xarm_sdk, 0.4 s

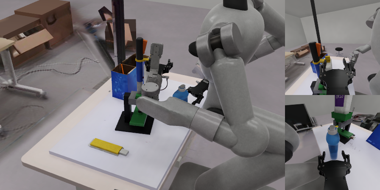R 170 -117 94, 41 84 -35, 90 -44 -1, 71. L 260 51 353, 27 -96 3, -96 -27 0, 71. Camera -165 1132 935, 35 -76 -54, -91 -42 0
right.set_servo_cartesian([169.8, -117.4, 93.9, -178.9, -69.8, 62.9])
right.set_gripper_position(850)
left.set_servo_cartesian([259.6, 51.5, 352.5, 2.7, -88.1, 102.7])
left.set_gripper_position(850)

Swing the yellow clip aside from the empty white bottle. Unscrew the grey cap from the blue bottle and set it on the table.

right.set_servo_cartesian([188.1, -83.8, 81.1, -178.8, -70.2, 63.0])
right.set_gripper_position(799)
left.set_servo_cartesian([267.9, -0.8, 353.5, 0.2, -88.0, 111.8])
